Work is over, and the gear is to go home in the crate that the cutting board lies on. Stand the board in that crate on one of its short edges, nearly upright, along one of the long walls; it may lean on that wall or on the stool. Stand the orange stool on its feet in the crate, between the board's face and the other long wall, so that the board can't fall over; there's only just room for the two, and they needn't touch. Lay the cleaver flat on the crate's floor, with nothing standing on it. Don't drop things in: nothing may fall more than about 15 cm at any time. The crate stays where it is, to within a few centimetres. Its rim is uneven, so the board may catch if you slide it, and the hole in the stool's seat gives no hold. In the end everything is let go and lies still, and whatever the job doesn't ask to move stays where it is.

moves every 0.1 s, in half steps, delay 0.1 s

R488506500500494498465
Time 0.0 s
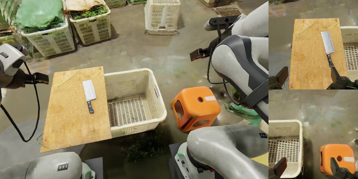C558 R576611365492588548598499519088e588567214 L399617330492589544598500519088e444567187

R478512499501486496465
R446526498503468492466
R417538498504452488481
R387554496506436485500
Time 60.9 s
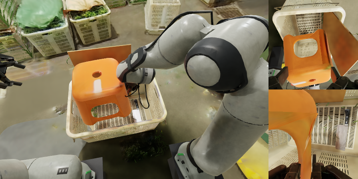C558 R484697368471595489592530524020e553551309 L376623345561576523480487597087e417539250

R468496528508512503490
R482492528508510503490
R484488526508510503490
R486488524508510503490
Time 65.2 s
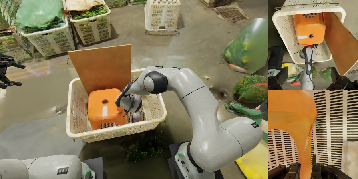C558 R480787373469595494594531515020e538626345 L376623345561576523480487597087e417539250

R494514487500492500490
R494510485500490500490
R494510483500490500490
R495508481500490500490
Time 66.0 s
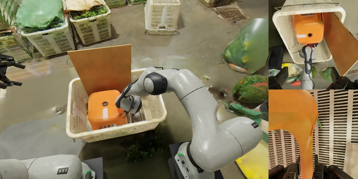C558 R479789372469595493593532519033e538628345 L376623345561576523480487597087e417539250

R511506495
R515506496
R515506496
R513506496
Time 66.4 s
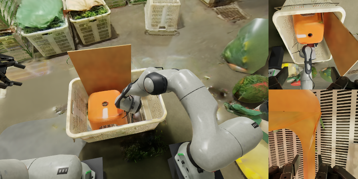C558 R479789372468595493593532519040e538628345 L376623345561576523480487597087e417539250

R509504495
R505502495
R501500494
R499500496
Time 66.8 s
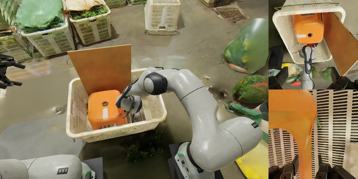C558 R480789372469595492593532519040e538628345 L376623345561576523480487597087e417539250

hold
hold
hold
R501498504
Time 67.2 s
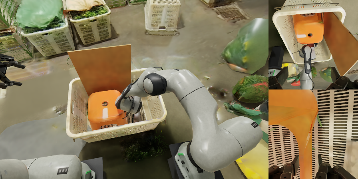C558 R480790371470595492593531519040e537628344 L376623345561576523480487597087e417539250

R501496504
R499496504
R499496504
R499496504
R499496504
R499496504
R500498502
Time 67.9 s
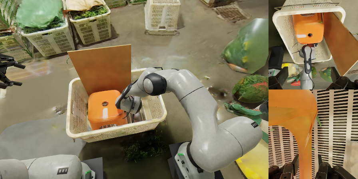C558 R480789371470595492593531519040e537628344 L376623345561576523480487597087e417539250

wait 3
R502494498
R502486498
R506470499
R510454499
R520444499
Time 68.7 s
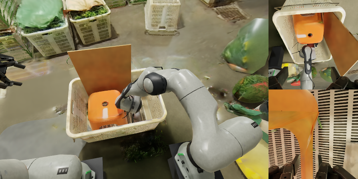C558 R479788372470595493593531520040e538627345 L376623345561576523480487597087e417539250

R529438498
R548444501
R563454501
R567440499
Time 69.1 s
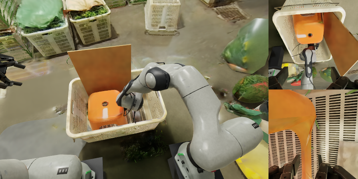C558 R485780374471595494594530518040e541618347 L376623345561576523480487597087e417539250

R565424499
R551384497
R539350494499496504500
R530324490499494504500
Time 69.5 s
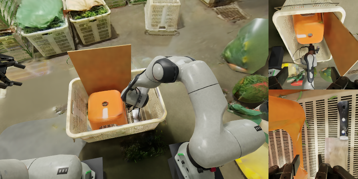C558 R493772376471595494594530517040e547609349 L376623345561576523480487597087e417539250

R529310484500494502500
R533308481
R535310481
R544316490
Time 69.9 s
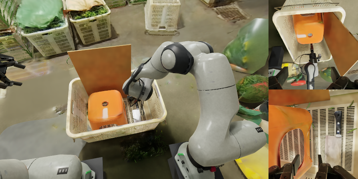C558 R497744378470595495593531520040e553584342 L376623345561576523480487597087e417539250

R551320499e544344401
R555326508e547360396
R557330514
R559340514498498500540
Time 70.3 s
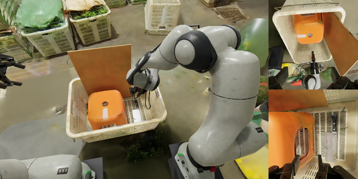C558 R503719381469595494593531519040e558563329 L376623345561576523480487597087e417539250

R558348516498498500540
R545378510498498500540
R536406505498498500535
R518446499498498500523
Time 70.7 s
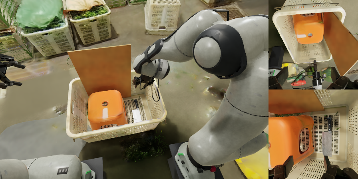C558 R511700384469595494593531518071e564552317 L376623345561576523480487597087e417539250

R507476495498498500511
R501494496
hold
hold
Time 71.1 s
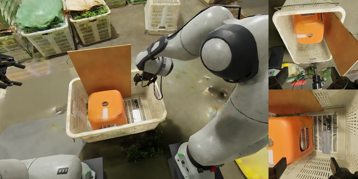C558 R513696384470595494593531518088e566549313 L376623345561576523480487597087e417539250

R496498501
R495498503
R495498503
R495496505
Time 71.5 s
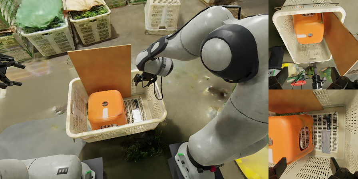C558 R513696383470595493593531518088e566549313 L376623345561576523480487597087e417539250

R495496505
R495498505
R497500504
hold
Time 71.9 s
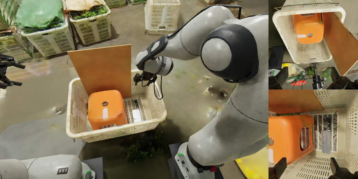C558 R512695384470595493593531519088e566549313 L376623345561576523480487597087e417539250

hold
hold
hold
hold
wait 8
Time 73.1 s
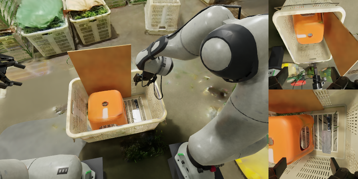C558 R512695384470595493593531519088e566549313 L376623345561576523480487597087e417539250

done
